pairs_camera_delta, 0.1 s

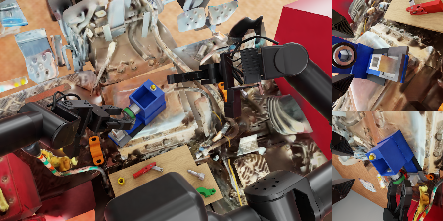R 27 -97 978, -77 4 64, -62 17 -77, 42. L -131 21 1073, 61 -1 79, -69 -49 53, 67. Camera 1167, 0 -44 -90

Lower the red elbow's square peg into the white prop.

R: position x=+0 y=+0 z=+0 grip=-1 | L: position x=-3 y=+0 z=-4 rotation rx=+0.1 ry=+0.0 rz=+0.0 grip=+1
